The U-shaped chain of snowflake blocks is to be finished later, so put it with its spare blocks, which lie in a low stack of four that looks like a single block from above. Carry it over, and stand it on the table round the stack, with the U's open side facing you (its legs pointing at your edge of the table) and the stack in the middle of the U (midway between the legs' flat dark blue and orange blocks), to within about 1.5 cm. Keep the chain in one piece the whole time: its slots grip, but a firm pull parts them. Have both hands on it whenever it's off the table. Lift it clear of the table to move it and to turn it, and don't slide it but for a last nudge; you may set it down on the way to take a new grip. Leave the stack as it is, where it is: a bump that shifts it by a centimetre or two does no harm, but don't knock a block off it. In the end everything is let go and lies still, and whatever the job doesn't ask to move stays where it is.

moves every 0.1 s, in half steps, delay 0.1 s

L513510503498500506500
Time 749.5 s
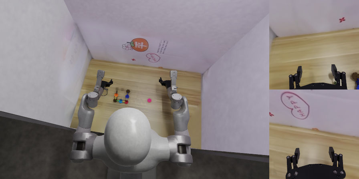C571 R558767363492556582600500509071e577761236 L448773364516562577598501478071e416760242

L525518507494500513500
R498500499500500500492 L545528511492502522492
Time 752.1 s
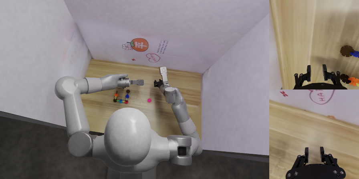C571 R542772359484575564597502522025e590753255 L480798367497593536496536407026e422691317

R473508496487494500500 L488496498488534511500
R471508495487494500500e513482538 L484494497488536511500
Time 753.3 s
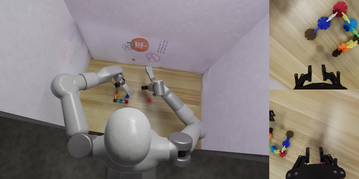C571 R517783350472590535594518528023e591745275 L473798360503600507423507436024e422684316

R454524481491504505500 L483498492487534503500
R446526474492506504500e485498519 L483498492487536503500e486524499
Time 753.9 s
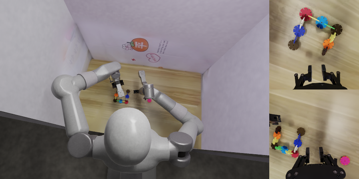C571 R502791343475591532596520517023e585745281 L469797355501600491404499472024e421688316

R440528459501512493500e486454568 L483502486487534500500e502520501
R471510485503506493500 L488502493493520499500e496520499
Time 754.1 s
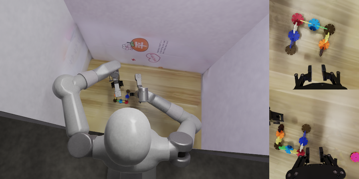C571 R496795338478592532598519511023e583743285 L466797354499599487401497486024e421689316

R475504493504504488500 L494502495493516497500
R468510482503510484500e464416592 L491502492491522498500
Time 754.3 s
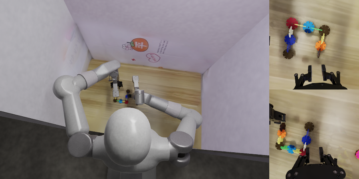C571 R494796336482593533598516509023e581738292 L466797353500599484400498491024e421691316

R466504485505506484500e450406593 L492502494493522499500
R482492506508502491500 L498502496496512499500
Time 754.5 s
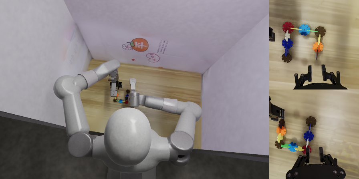C571 R490797333489594533599510506023e577731299 L465798352498598481400498500024e422691316

R483494505506502492500 L498500499496508499500
R483502492502504488500e453448542 L497500497496508499500
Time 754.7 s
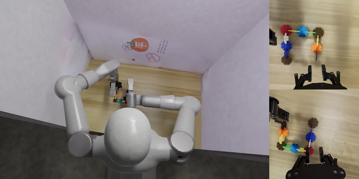C571 R489797334491593535600508505023e573725304 L464798352498598479400499503024e422692317

R481500492502502488500e448444542 L497502497497508500500
R483494502505502491500 L498502496498508499500
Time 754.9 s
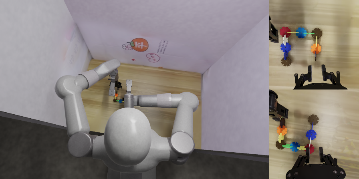C571 R487798332496594535600503503023e569721308 L464798352498598478400499506024e423692317

R486498499503502493500 L500500497498506499500
R488500496501502493500 L500500497497504500500
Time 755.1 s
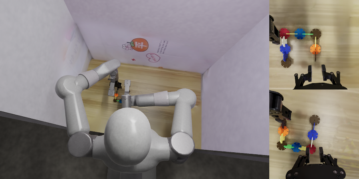C571 R486798332498593535600501502023e565718310 L464798351497598478400499508024e423692317

R488500496501502493500 L498500499497506500500
R487498497502502491500 L497502497498506499500
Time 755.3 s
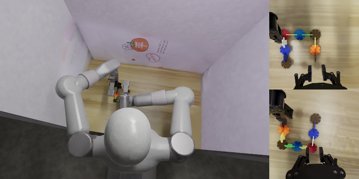C571 R485798331501594535600498501023e561715312 L464798351497597477401499510024e423692317

R491498498502500494500
R495496503
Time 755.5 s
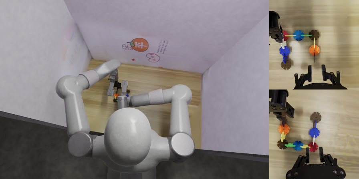C571 R484798330503593536600496501023e558713312 L463798351497597477401499511024e423693317

hold
hold
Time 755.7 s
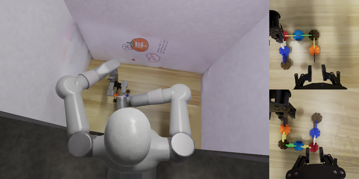C571 R484798330503593536600496501023e558713313 L463798351497597477401500511024e423693317

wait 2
R502514504499506502500 L503514497499502502500
R504526508500512503500 L502530494
R505536507501518506500 L502538494500502500500
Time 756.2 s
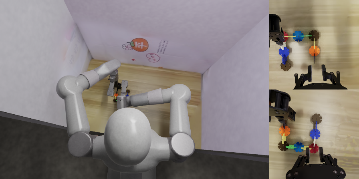C571 R484800332504593536600497497023e557714312 L463801350496597476401499513024e424695317

R502536504501518506500e504542485 L503534497500502500500
R502526501499512504500e503536487 L504522498
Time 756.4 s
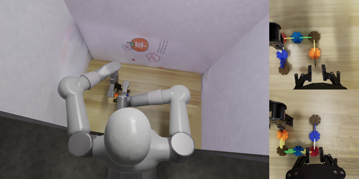C571 R484803333504593537600499491023e557717311 L463804350496597477401499513024e424697317

R503522497497508503500 L503518497
R503518505 L501518498
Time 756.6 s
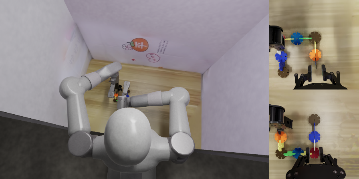C571 R484805333504593536599500488023e558719310 L464806349496597476401499514024e425698317

R503518505 L501518498
R502516504500502500500 L501514498
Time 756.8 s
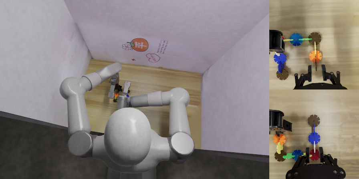C571 R485807334504593536599501487023e558720310 L464808349496597476401499514024e425699317

R500512500 L500510500
R500512500e502518491 L500510500
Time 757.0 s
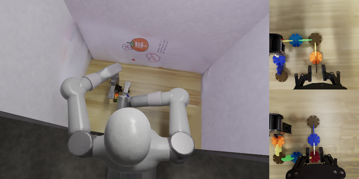C571 R485808334505593536599500486023e557721310 L464809349496597476401499514024e425700317

R500514503e503520493 L500512500
R502514501 L501512498
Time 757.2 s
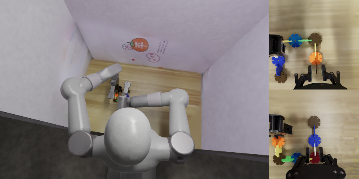C571 R485809334505593536599500487023e557723309 L464810348496597476401499514024e425701317

R502508501499502502495 L502506501500500500495
R500502500499500502495 L500502503500500500495
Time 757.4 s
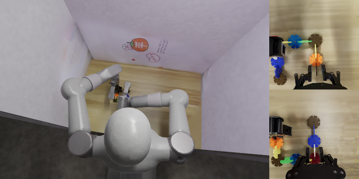C571 R485810334505593536599501486022e558723309 L464811348496597476401499514022e426702317

R502500501500500500495 L500500503501500498495
R500500500500500500495 L502500501501500498495
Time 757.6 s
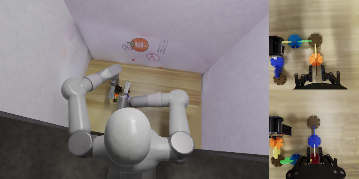C571 R485810334504593536599501486018e558723309 L464811348496597476401500514019e425702317

R500500500500500500495 L500500500500500500495
R500500500500500500495 L502500501500500500495
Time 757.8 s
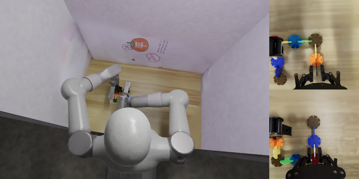C571 R485810334504593536599501486015e558723309 L464811348497597476401500514015e425702317

R500500500500500500495 L500500503500500500495
R500500500500500500495 L499500502500500500495
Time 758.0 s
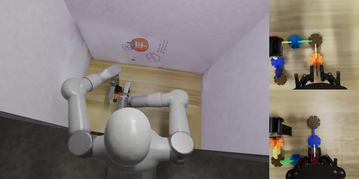C571 R485810334504593536599501486011e558723309 L464811348497597476401500514012e425702317

R500500500500500500495 L502500501500500500495
R500500500500500500495 L502500501500500500495
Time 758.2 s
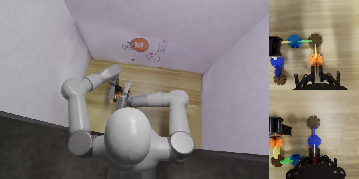C571 R485810334504593536599501486006e558723309 L464811348497597476401500514007e425702317

R500500500500500500495 L502500501502500501495
hold
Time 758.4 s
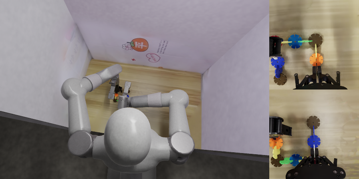C571 R485810334504593536599501486001e558723309 L464811348497597476401500514001e425702317

hold
hold
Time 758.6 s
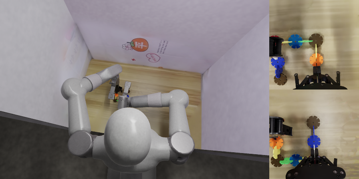C571 R485810334504593536599501486001e558723309 L464811348496597477401500514001e425702317

hold
R500500500500500500508
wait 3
R500492500 L498492499
R500484500 L498484499
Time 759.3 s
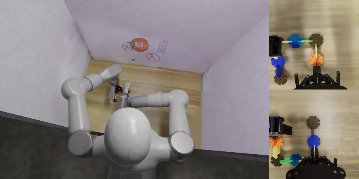C571 R485810334505593536599500486001e558723309 L464811348496597477401499514001e425701317

R505474504499496502500 L503476503500496500500
R512470507499494502500 L507472503500492500500
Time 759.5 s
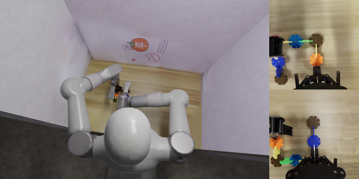C571 R485807334504593536599501487001e559722309 L464808348496597477401499513001e425700317

R527474517500486500500 L516476503500484500500
R539482521500476500500 L523482503500476500500
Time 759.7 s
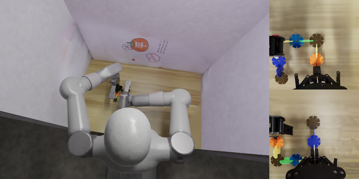C571 R487805335502593536600501493001e563720309 L466806349498597476400499507001e425698317

R551488529501472498500 L532490502500472500500
R556492532501468498500 L537494502500468500500
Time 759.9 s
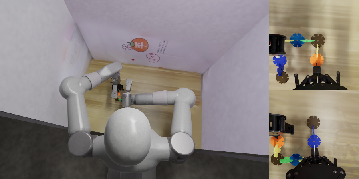C571 R491804338498593536600501503001e568717309 L469804349500597476400499497001e426697317

R555496534501466498500 L536496501500466500500
R556498535501468498500 L537498502501466498500
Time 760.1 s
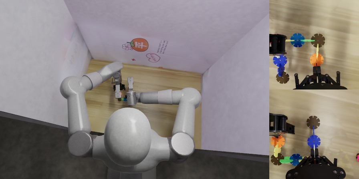C571 R496803341493593535599501517001e575713309 L473804349503597477401499484001e426697318

R553498533500468500500e559482481 L538500497500468497500
R550498533500468500500e555486480 L538500495498468499500
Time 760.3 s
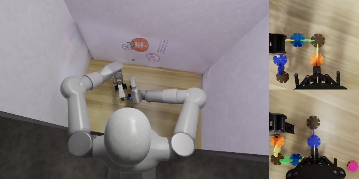C571 R500803345489593534595501530001e581711307 L477804349506597478404500471001e426697318

R544500528500470500500 L535502495500466500500
R543500532501470498500 L536502493500466500500
